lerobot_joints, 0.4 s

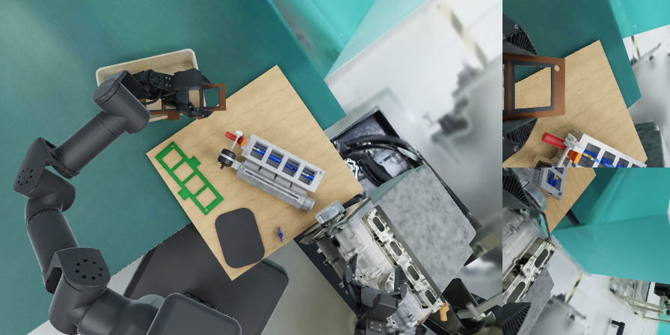R joints 25 -11 -32 -156 -2 71 41, 374 -336 271, 80 19 -57, 25 -97 2, 108. L joints -31 51 -29 -94 16 46 -56, 520 269 161, 30 -53 -79, -83 -56 6, 78. Camera 356 33 1532, 4 3 -100, 50 -87 0
{"right_j1.pos": 25.4, "right_j2.pos": -11.1, "right_j3.pos": -31.7, "right_j4.pos": -156.4, "right_j5.pos": -2.3, "right_j6.pos": 70.9, "right_j7.pos": 41.2, "right_grip.pos": 100, "left_j1.pos": -30.8, "left_j2.pos": 50.5, "left_j3.pos": -29.2, "left_j4.pos": -93.9, "left_j5.pos": 15.6, "left_j6.pos": 46.4, "left_j7.pos": -55.7, "left_grip.pos": 72}

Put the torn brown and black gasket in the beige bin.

{"right_j1.pos": 25.4, "right_j2.pos": -11.1, "right_j3.pos": -31.7, "right_j4.pos": -156.4, "right_j5.pos": -2.3, "right_j6.pos": 70.9, "right_j7.pos": 41.2, "right_grip.pos": 100, "left_j1.pos": -24.2, "left_j2.pos": 53.1, "left_j3.pos": -23.7, "left_j4.pos": -88.6, "left_j5.pos": 17.5, "left_j6.pos": 39.3, "left_j7.pos": -52.0, "left_grip.pos": 62}
